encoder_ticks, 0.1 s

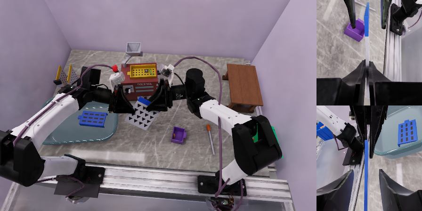R joints 28 94 56 32 -72 23, 249 22 235, -19 98 -4, 86 15 -49, 39. L joints -14 77 56 -29 70 17, 230 87 217, 0 -97 -26, -87 -13 48, 4. Camera -104 -37 849, 49 3 -87, 7 -100 1
2368,3119,2681,2412,1232,2313,39,1893,2921,2681,1721,2844,2245,4

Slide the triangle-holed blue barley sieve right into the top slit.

2368,3119,2681,2412,1232,2313,35,1893,2921,2681,1721,2844,2245,0
